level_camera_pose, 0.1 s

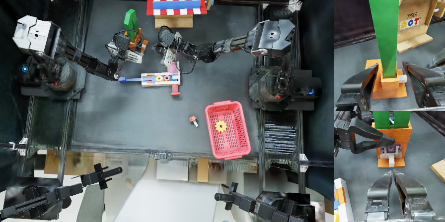R -57 987 465, -82 46 34, 38 -1 92, 0. L -141 958 496, 36 30 88, 93 1 -38, 47. Camera 1048, 0 98 18, 100 0 0
R486747366418546534538499592000 L465740374536530588593501462047

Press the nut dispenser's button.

L463737369535530589593500463048
